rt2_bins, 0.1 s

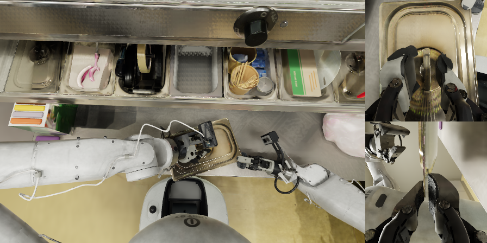R 281 -178 99, 22 97 1, 1 1 -100, 5. L 317 -49 160, 22 -73 -65, -96 -29 0, 21. Camera 239 24 762, 26 1 -97, 3 -100 0

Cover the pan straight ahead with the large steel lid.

0 128 128 128 128 128 128 255 129 124 120 128 128 128 208
